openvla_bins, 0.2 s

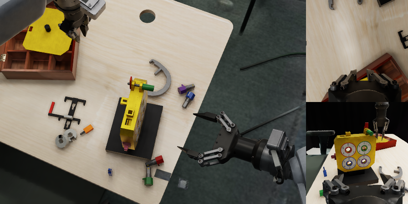R 81 68 946, -84 -24 49, 44 -83 35, 90. L -193 -173 1077, -4 32 95, -57 77 -28, 25. Camera 1015, 0 -39 -92

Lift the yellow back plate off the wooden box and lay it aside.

128 128 128 128 128 128 255 124 126 128 126 128 124 73
